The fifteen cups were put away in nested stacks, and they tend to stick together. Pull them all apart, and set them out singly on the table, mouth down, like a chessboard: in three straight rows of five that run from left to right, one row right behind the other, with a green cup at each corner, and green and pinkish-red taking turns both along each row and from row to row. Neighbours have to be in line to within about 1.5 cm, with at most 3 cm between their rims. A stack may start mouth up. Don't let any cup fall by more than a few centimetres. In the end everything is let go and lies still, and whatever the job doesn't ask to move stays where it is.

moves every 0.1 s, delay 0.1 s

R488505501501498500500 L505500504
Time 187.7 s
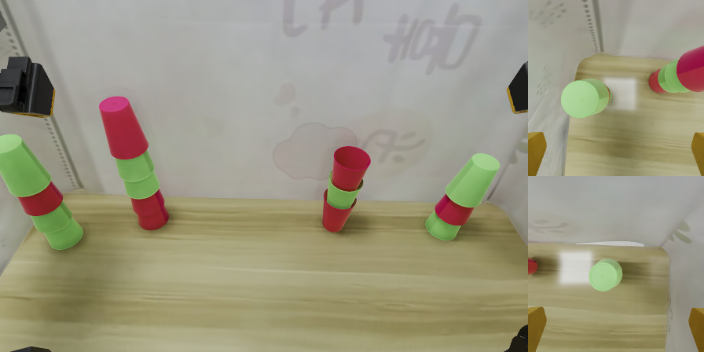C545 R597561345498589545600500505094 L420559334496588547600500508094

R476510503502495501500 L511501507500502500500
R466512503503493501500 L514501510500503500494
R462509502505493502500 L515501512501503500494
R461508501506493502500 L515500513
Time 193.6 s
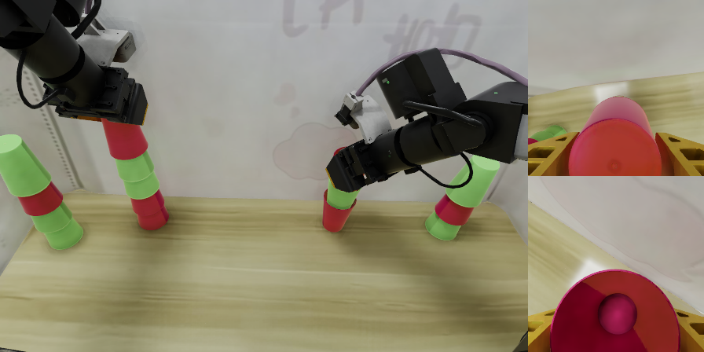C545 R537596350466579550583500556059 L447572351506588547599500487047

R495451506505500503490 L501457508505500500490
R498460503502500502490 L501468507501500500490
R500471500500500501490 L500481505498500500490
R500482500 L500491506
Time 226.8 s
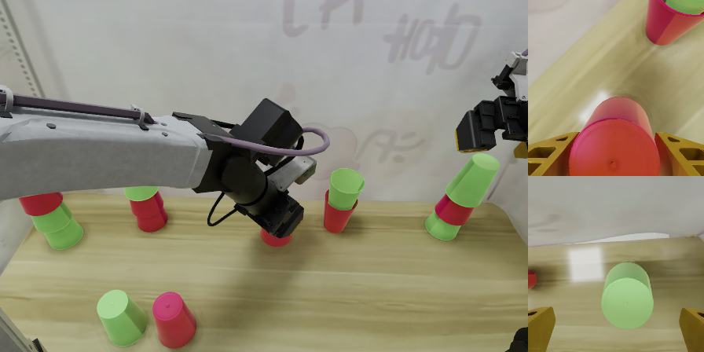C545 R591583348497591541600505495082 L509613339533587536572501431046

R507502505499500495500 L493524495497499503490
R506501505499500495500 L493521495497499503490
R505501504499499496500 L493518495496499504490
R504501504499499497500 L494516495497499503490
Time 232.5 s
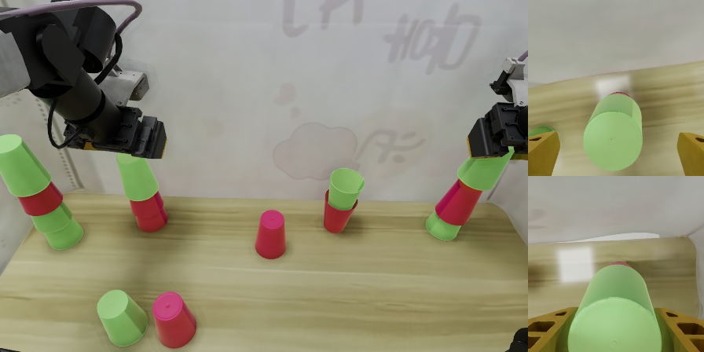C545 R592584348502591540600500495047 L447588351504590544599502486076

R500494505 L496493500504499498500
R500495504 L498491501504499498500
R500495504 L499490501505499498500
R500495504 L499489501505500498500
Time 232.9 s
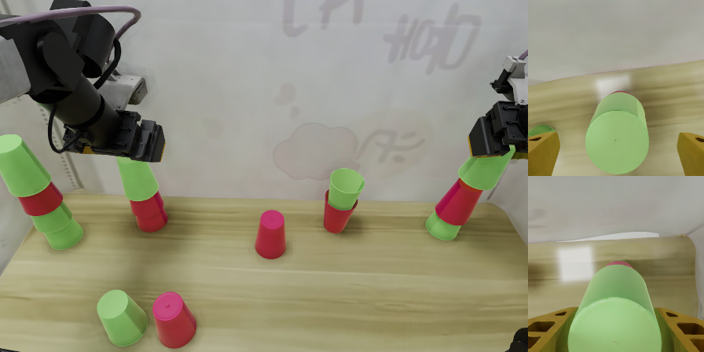C545 R592584348502592540600500495047 L447589351504590544599502487076

R500496504 L499489500504500498500
R499498502 L499488500504500499500
L500490501504500499500
L500493501503500499500
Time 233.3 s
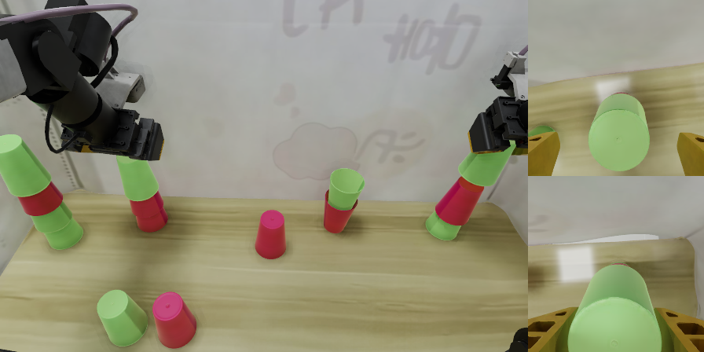C545 R592583349502592540600500496047 L446587351504589546599502488076

L500496501
hold
hold
hold
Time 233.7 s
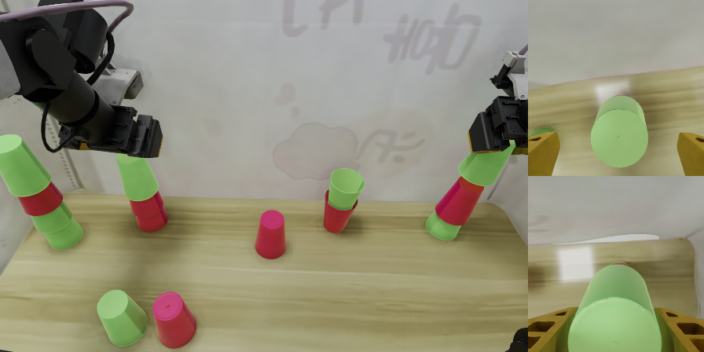C545 R592583349502592540600500495047 L446586351505588547599501488076

R493494498500497500490 L500511501
R486488495500494500490 L500522501
R475492492501490501490 L499529497
R467500490501488501490 L499529496
R469505487501489501490 L500521497
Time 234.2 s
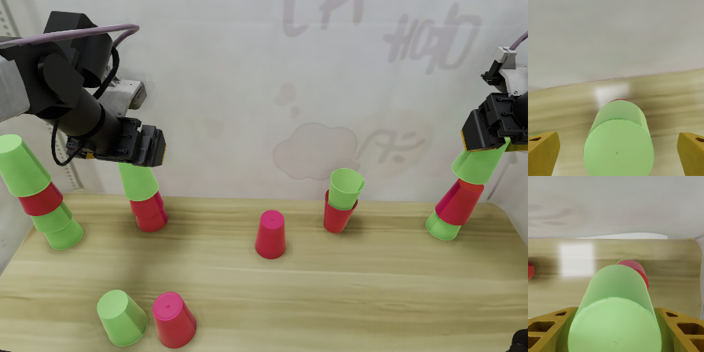C545 R585581348498592540600500506047 L446593352505587549599501488076

R468511484500489500490 L500513497
R467516483500489500490 L500507497
R467518483500488500490 L500503498
R468518483499488500490 L500503498
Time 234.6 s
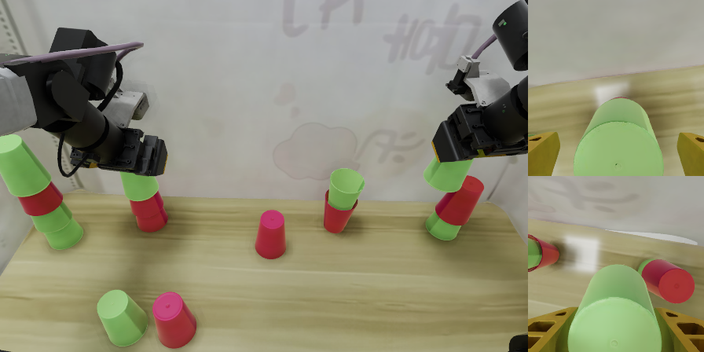C545 R571584342491592539597500523047 L446596351505588548599501488076

R468518483500487500490 L500503498
R471518484500488500490 L500502499
R471519483500487500490
R469519483500487500490
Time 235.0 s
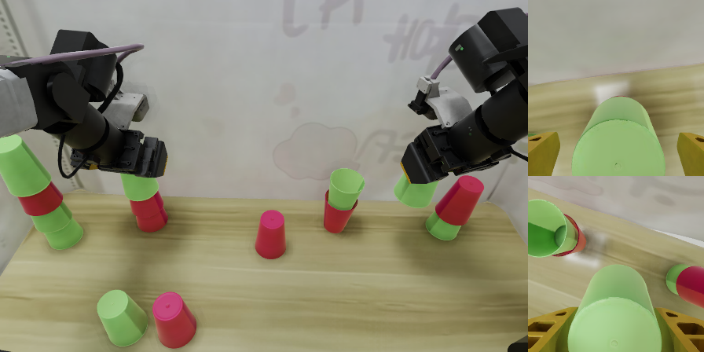C545 R560588339485592537593500537047 L446597351505588548599501488076

R472517484499488500490
R472518484499487499490 L500500500500500500485
R470520484499486499490 L500500500500500500485
R473522485498487499490 L500500500500500500492
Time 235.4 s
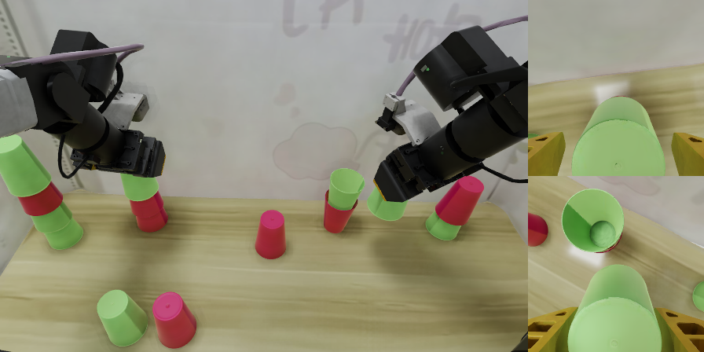C545 R549591334478591536586500552047 L446597351505588548599501488062

R473524484498487498490 L500500500500500500475
R470525484498486498490 L500500500500500500476
R472524484498486498490 L500500500500500500489
R472525484498486497490 L500500500500500500490
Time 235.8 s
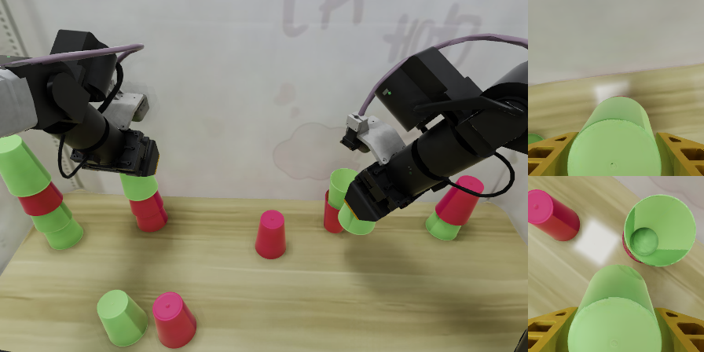C545 R537596330473591532577500564047 L446597351505588548599501488047

R471525483498485498490 L500500500500500500490
R471525483498485498490 L500500500500500500491
R471526482498485497490 L500492503501500500490
R469526481498484497490 L501483505503500500490
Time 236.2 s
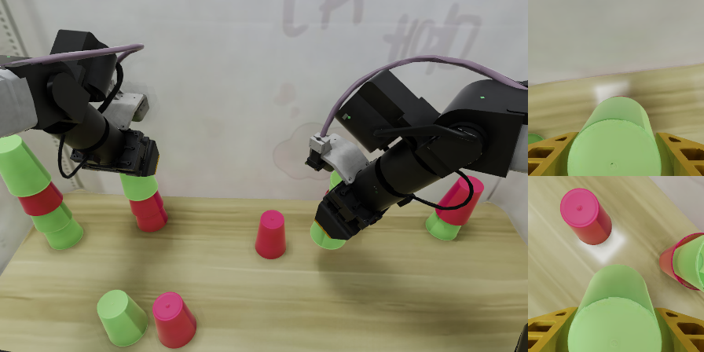C545 R525602325469591527566500575047 L446597351505588547599501488047

R469525481498485498490 L501476508504500499490
R469525482498486498490 L501467509505500499490
R470523483498487499490 L501463509505500499490
R472521485498488499490 L501466507504500499490
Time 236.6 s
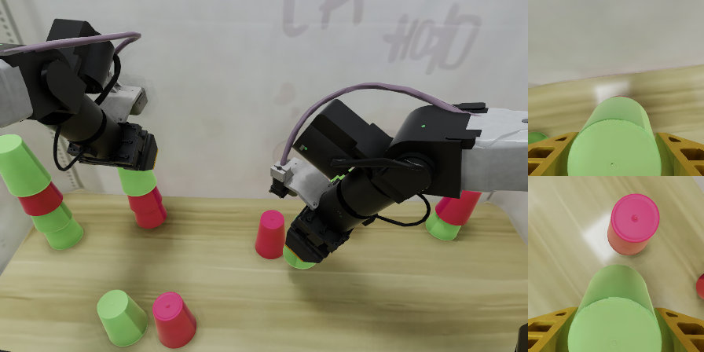C545 R515608320468592523556499583047 L446591351505588548599501488047

R479513490499491500490 L501473507504500500490
R484512494500494501490 L500480505503500500490
R488512496500496502490 L500486503501500500490
R491515496499497501490 L500488502
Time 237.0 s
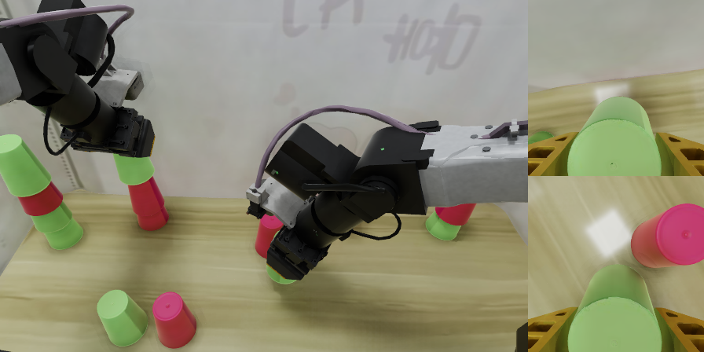C545 R509613319467592521551499586047 L446587351505587548599501488047

R496517495 L500487503501500500490
R499518494 L500488503
R501518493 L500488504
R502520492498498498490 L500490504501500500490
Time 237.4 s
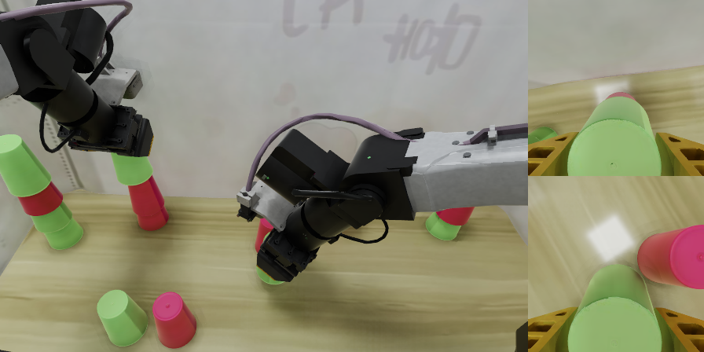C545 R506615319465591522550499586047 L446586350505588547599501488047

R503521492498499498490 L500489503
R503521492497499498490 L500489504
R505518494497499498490 L500490505
R506515495498499498490 L500491505
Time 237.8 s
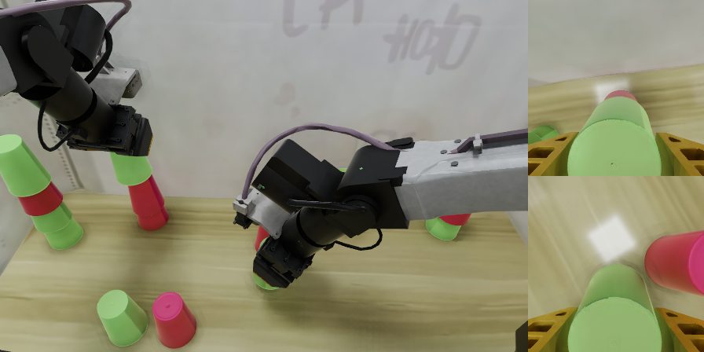C545 R505618318465591521550499587047 L446586350505588547599501488047

R506512494498499498490 L500491505
R506512494498499498490 L500491505
R506511495498499498490 L500491505
R506511495498500498490 L500494504
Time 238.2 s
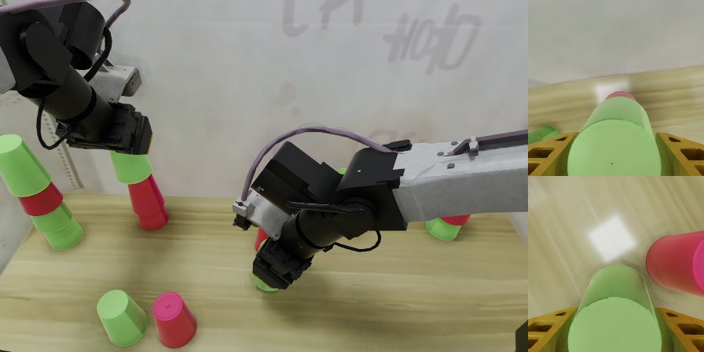C545 R506619317465591521550499587047 L446583351505587548599501488047

R505509496 L500498502
R502505497
R501503498
L500502501
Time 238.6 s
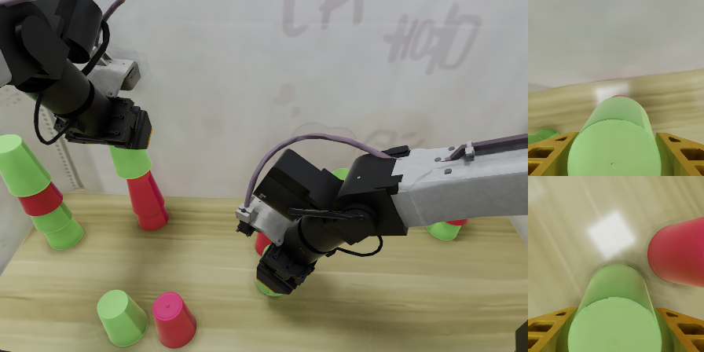C545 R507620317466592520550499587047 L446583351505587549599501488047

hold
hold
hold
hold
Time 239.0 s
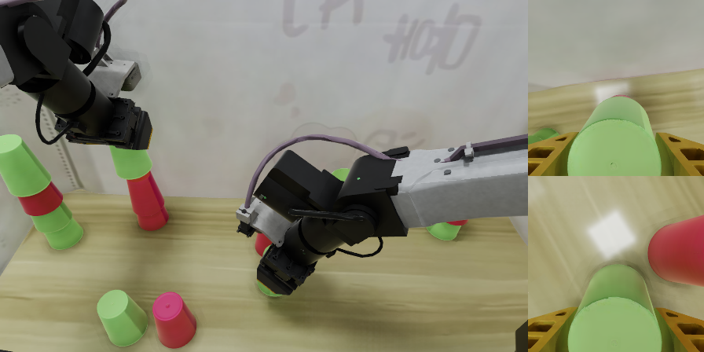C545 R507621317467592520550499587047 L446583351505587548599501488047

R500500500500500500514 L507493496499504500490
R500500500500500500513 L514486493499508500490
R497495501500500501508 L527491489501514500490
R494491503501500502500 L538500485501518500490
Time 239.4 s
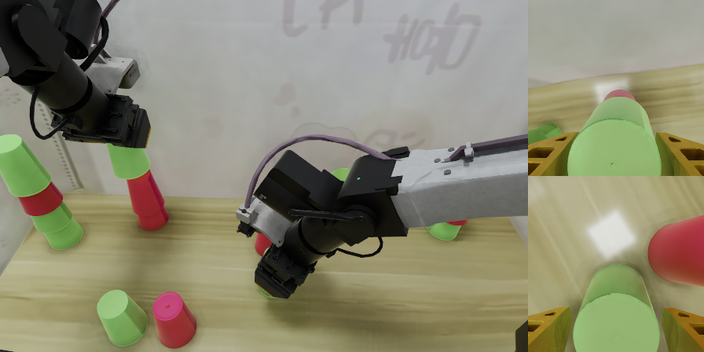C545 R507621317467592520550499587059 L448581350507588547599501484047

R492488504501500503500 L539506481501519500490
R491480505501500503500 L538512477501520500490
R490472505501500504500 L538515475500521500490
R489470505502500505500 L533515477500519500490
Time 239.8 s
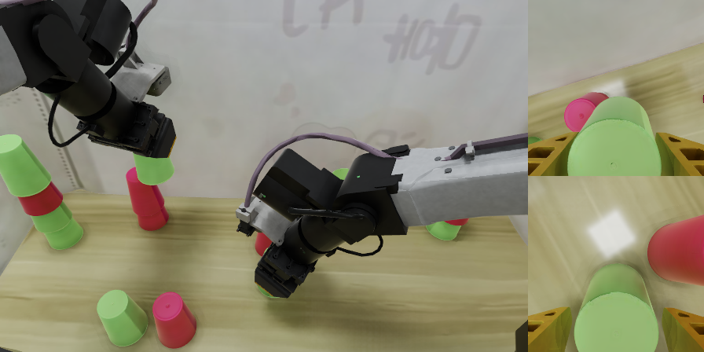C545 R507619317467592520550499587059 L460583345515588545594501466047

R491464504502500505500 L532516475500520500490
R493458504502500504500 L533517472500522500490
R491458504502499505500 L528514474500519500490
R497451505504501508500 L526514473500519500490
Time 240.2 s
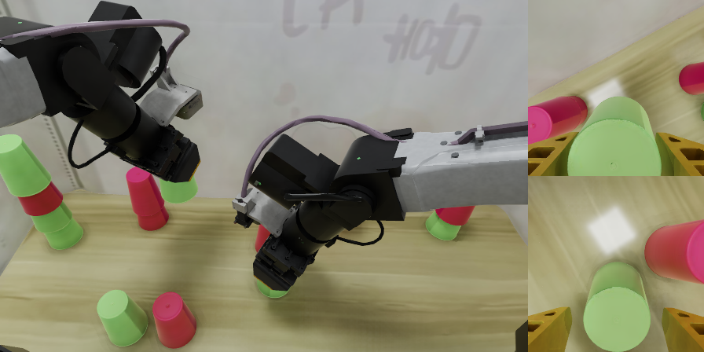C545 R506613317469593519550499587059 L470587339524588541586501449047

R507447504505503509500 L525515470501520500490
R509447504505503510500 L523515471500519499490
R518454506506505511508 L520515470500519499490
R529466506506506510508 L519515469500519500490
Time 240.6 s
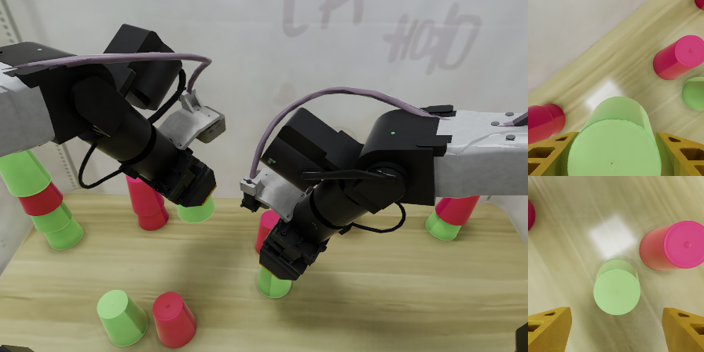C545 R509602316463590522551500586063 L477591333530588536577500436047

R542476505505507508500 L519515465500520500490
R532485503504505505500 L514511473501515499490
R532488503504504505500 L511512472501515499490
R537491502504504505500 L511514469500517499490
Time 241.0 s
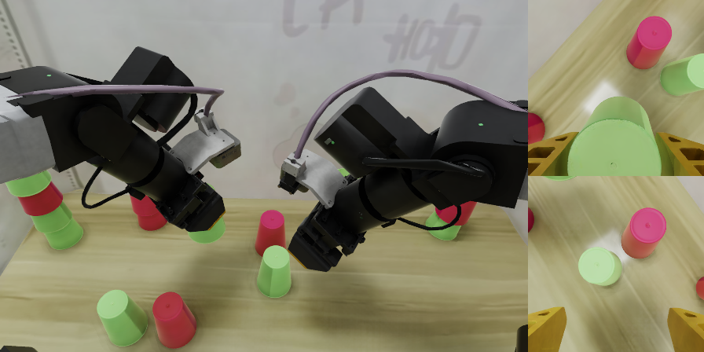C545 R522598317459587528557500582066 L481594325536588531565501424047

R544489503504505505500 L513516463500519500490
R530487502504502505500 L510513471500515500490
R516491501503500503500 L510514467500517499490
R507497499 L510517461500519499490
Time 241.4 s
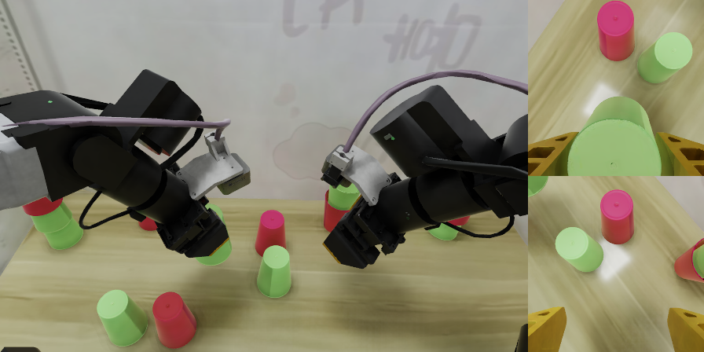C545 R530595318456583533561501579066 L484597318539588527555501417047

R505498499 L510518458500519499490
R504496500 L510521458500519499490
R504496501 L510524458500518500490
R504496501 L509527458499517500490
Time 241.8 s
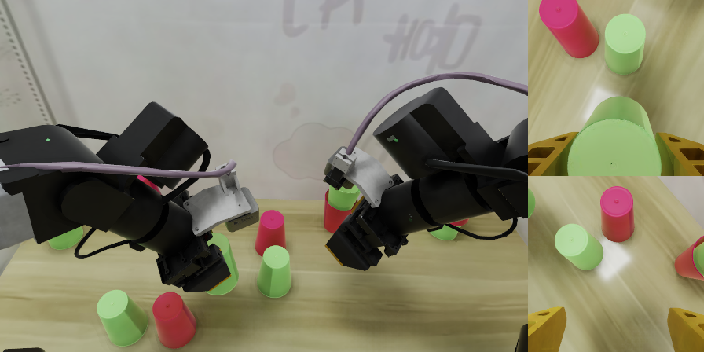C545 R530595318456584533561501579066 L488603305544588518537501407047

R503496501 L505521468499513500490
R502498500 L501523480499508500490
L500525487500505500490
L499527487499504500490
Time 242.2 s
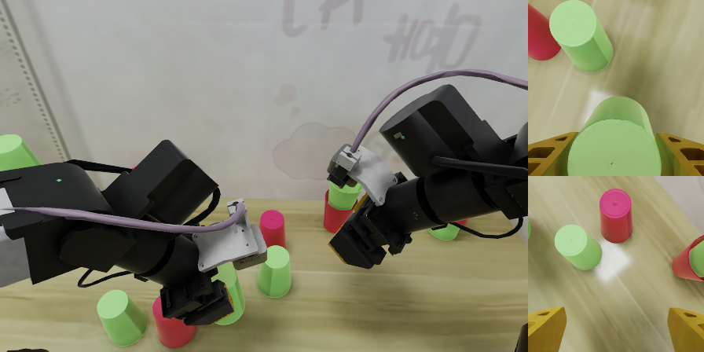C545 R531595318455583533560500580066 L490608301546587516531501405047

L498525488499503501490
L498522489499503501490
L497520489
L496520490498502502490
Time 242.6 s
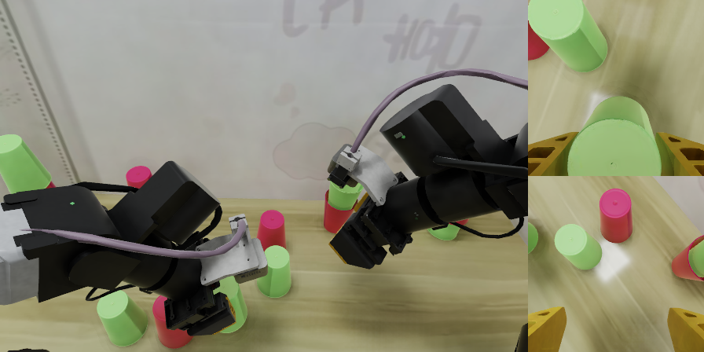C545 R531595318455583533560500580066 L490613300547587516530501405047

L497519490498502502490
L497519490
L497520490498502502490
L496517490
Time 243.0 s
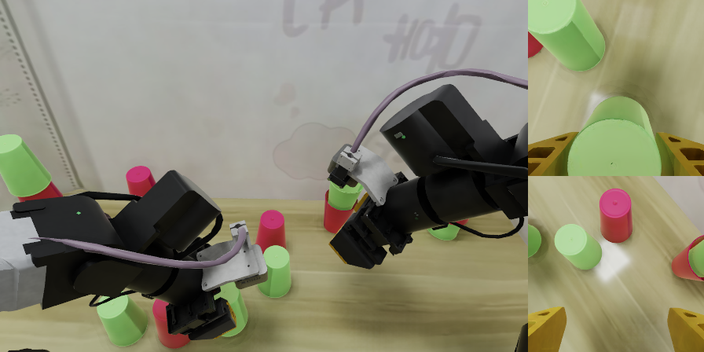C545 R531595318455583533560500580066 L490615300547587516530501404047

L496514491
L496512491
L496511491
L496511491
L497511491
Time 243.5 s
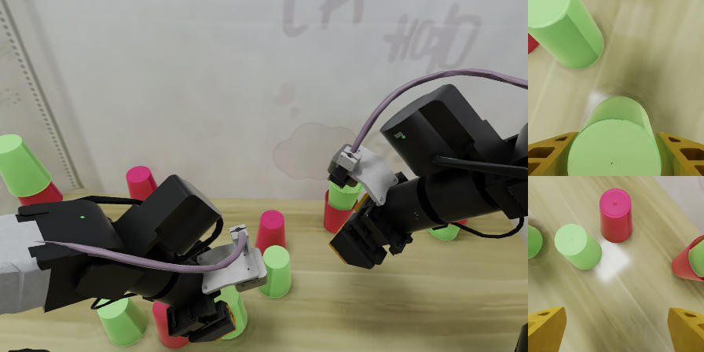C545 R531595318455583533560500580066 L490618299546588515529501404047

L498508493
L499504497
L499501499
hold
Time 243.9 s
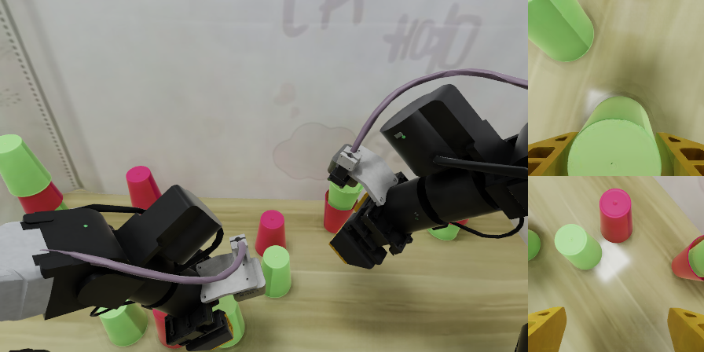C545 R531595318455583533560500580066 L489619298545588513528500404047

hold
hold
R501505500498496503500 L500500500501500499514
R502510499496493506500 L500500500501500499513
R500513498496489509500 L503493502501500498508
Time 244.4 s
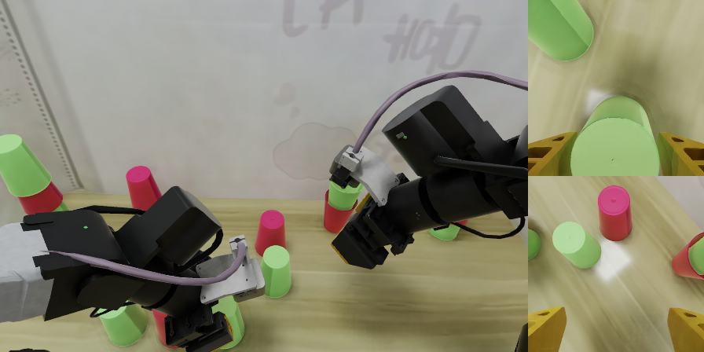C545 R533597319453583531559504580066 L489619298546588514528500404059

R497512496496486512500 L507486505502500497500
R496511494496484513500 L508477506502500497500
R495509492497483514500 L508467506503500497500
R494507492499483515505 L509456507504500496500
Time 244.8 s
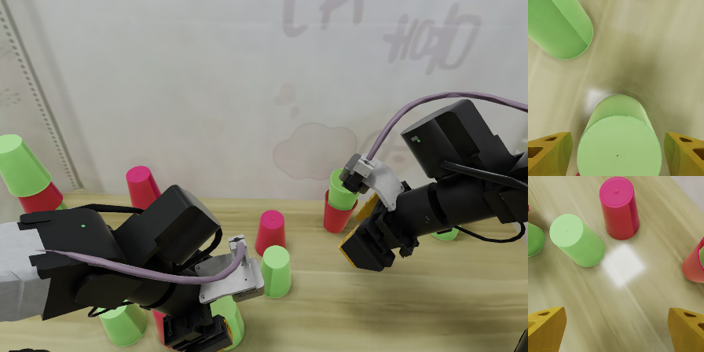C545 R534602319442578523551513585066 L489617298545588513528500404059

R494506492500483515505 L509451507504500496500
R494505492501484515500 L501450510503495496500
R494504492502484515500 L494450513503491497500
R494501492502487512500 L494461513503491497500
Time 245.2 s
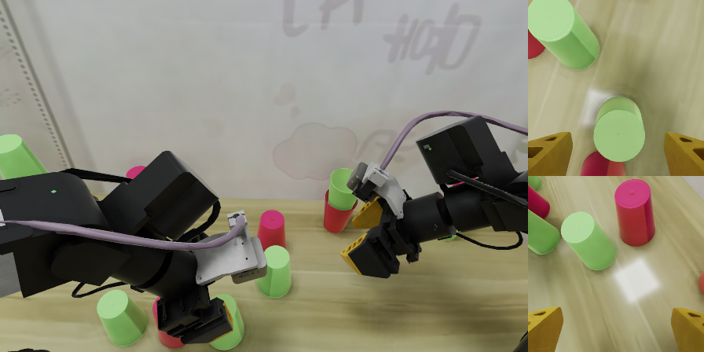C545 R534605319429569516539519590071 L488604297545588514530499405059

R495501492502487512500 L484472521504485497500
R495502494503487513500 L471483524502480499500
R496502494502490510500 L476487520502483499500
R496505493502489510505 L476489520502482499500
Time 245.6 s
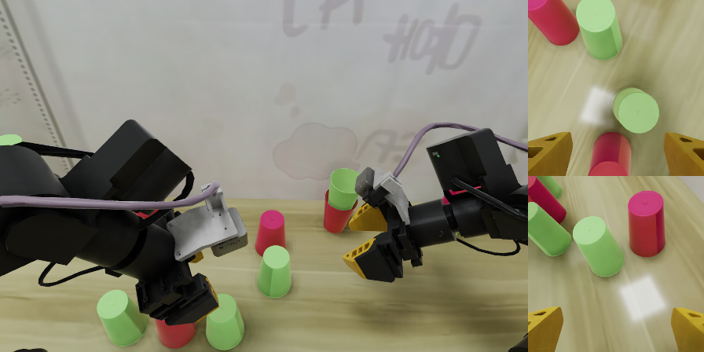C545 R534607318421560512529520594071 L482599302544587522545500411059

R496505494503489512505 L471492521502479500500
R498508495504488514500 L464493524501475501505
R498508493504487514500 L463495524501474501505
R497507492505487515500 L463498525500474501508
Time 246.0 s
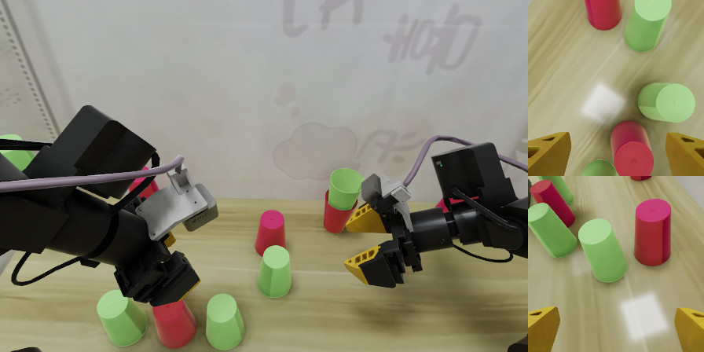C545 R534610319412548509518516597075 L471597309537587533567500426064

R497506491505486515500 L464498526500473501506
R498506490505486515500 L465500529500473501508
R499506491505487515500 L466500532499473501505
R499505491505487514500 L469500537499475502508
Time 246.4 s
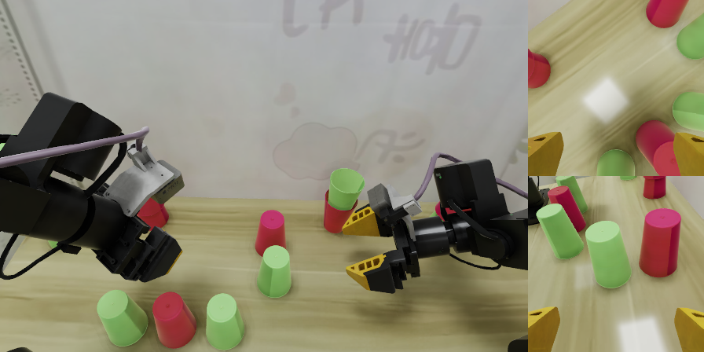C545 R534612319407536504508511599075 L462597317528587541583500444073

R499505491505488513500 L472498540500476502506
R499503492504490511500 L478494537501481501500
R500506492503492509500 L480491539502483501500
R500510493502493508500 L481489544503483500500
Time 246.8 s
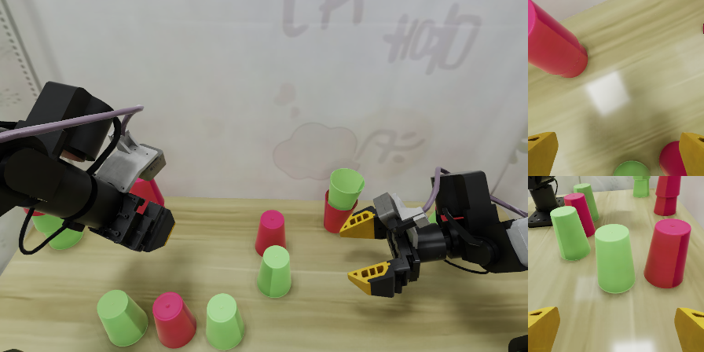C545 R534615318403525498499504600075 L455600328517589543593499464078

R501513493501494507500 L482490547502484501500
R501510493500495505500 L484492537502487501500
R501510494499496504500 L486491533502489501500
R501511496500497503500 L486491530503490501500
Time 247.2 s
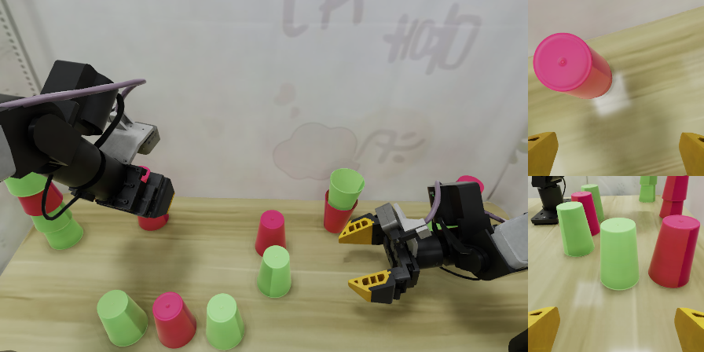C545 R535618318402521495496502600075 L452600337513589544597499474078

R501513496499498502500 L487491530503491501500
R501511496 L487492526502492501500
R501509496 L488491523502493501500
R500508497 L489491522503493501500
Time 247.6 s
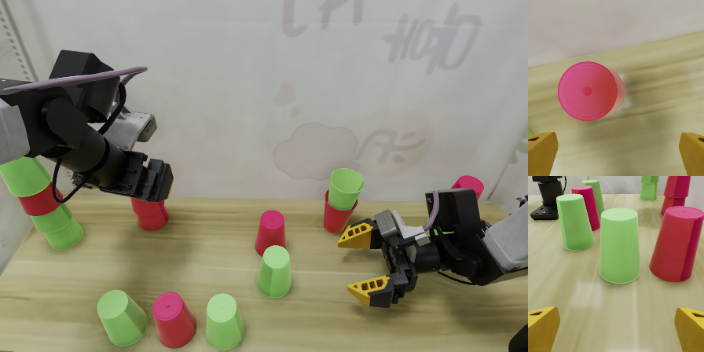C545 R535622317402521495496502600075 L450600344510589545598499480078

R500507497 L490491520503494501500
R500506497 L490492519503494501500
R500506497 L490492519502495501500
R500506497 L490492519502495501500
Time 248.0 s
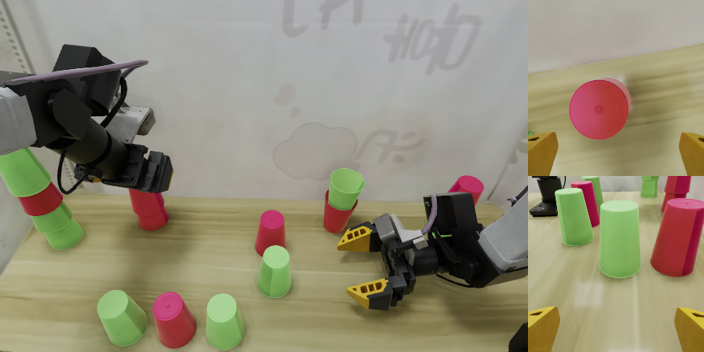C545 R535624318402521495495502600075 L449599347509589545599499483078

R500505497 L490492516502495501500
R500503496 L491493512502496501500
R500501497 L492492511503496501500
R500501497 L492492511503497501500
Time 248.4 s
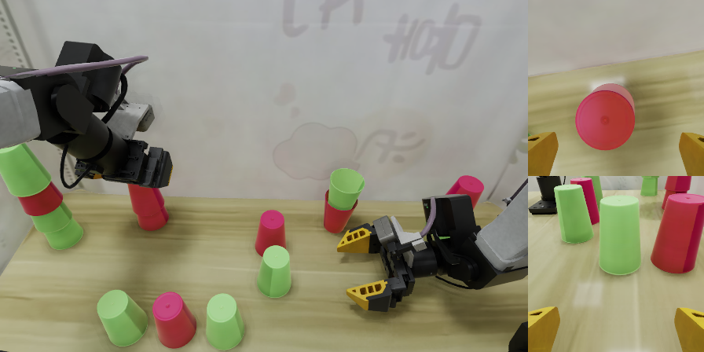C545 R535625317402521495495502600075 L448599348508589545599499485078

R500501497 L492492510503497501500
R500501497 L493493510502497501500
R500500498 L495494508
L497497505
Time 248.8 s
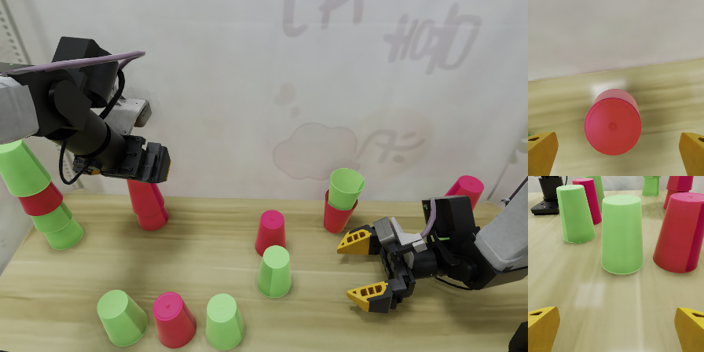C545 R535625317402520494494503600075 L447598350507588547599500487078

L497499502
hold
hold
hold
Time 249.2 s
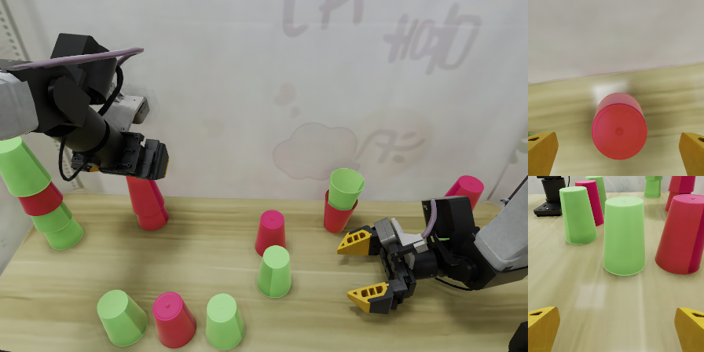C545 R535625316402519493494503600075 L446598351506588547599500488078

hold
L501512502
L501524504
L500535500
L499545491494500501500
L499535488494500501500
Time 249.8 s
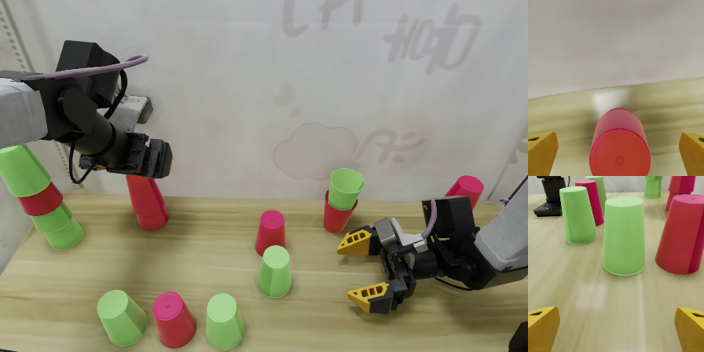C545 R535625316402519493494503600075 L447604354506586550599500488078

L499522489495500501500
L499514490497500501482
L500512491497500500482
L500512491497501500492
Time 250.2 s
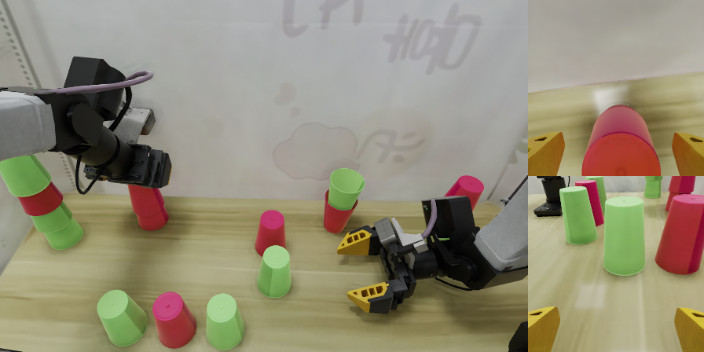C545 R535625316402519493494503600075 L447605354506586550599501488061

L500512491497501500500
L500509493
L501504496
L501501498500500500476
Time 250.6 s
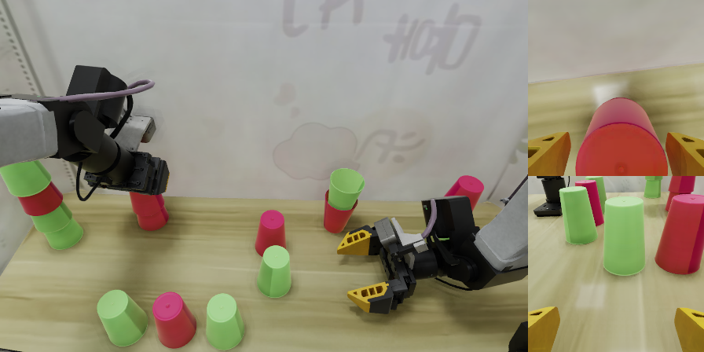C545 R535625317402519493494503600075 L446609352505588547599501488061

L500499499500500500476
L501499499500500500488
L501499499500500500490
L501499499500500500490
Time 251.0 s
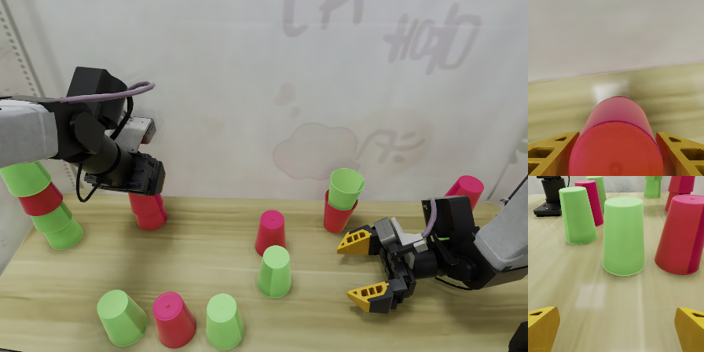C545 R535625317402519493494503600076 L446609352505588547599501488047

L501499500500500500490
L501500500
L500502500
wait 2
L501488504502500500490
L502475509504500500490
L502463509505500499490
L501452511506500499490
L501456507505500499490
L501465502502500500490
